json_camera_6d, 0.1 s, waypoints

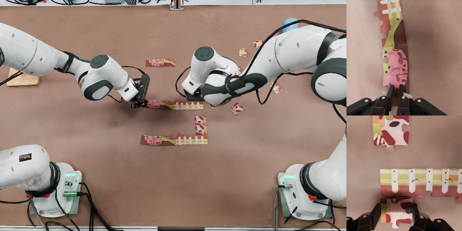R 120 -97 1134, 2 36 93, -100 2 1, 56. L -141 -64 1119, 37 38 85, -19 92 -33, 12. Camera 1038, -2 -35 -94
{"right": {"position": [0.120, -0.097, 1.134], "rotation": [0.017, 0.934, -0.356, -1.000, 0.021, 0.009], "gripper": 0.056}, "left": {"position": [-0.141, -0.064, 1.119], "rotation": [0.908, 0.035, -0.417, -0.188, 0.924, -0.332], "gripper": 0.012}}

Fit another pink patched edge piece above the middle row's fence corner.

{"right": {"position": [0.117, -0.097, 1.134], "rotation": [0.008, 0.933, -0.360, -1.000, 0.015, 0.016], "gripper": 0.056}, "left": {"position": [-0.144, -0.060, 1.121], "rotation": [0.914, 0.018, -0.406, -0.170, 0.924, -0.343], "gripper": 0.012}}
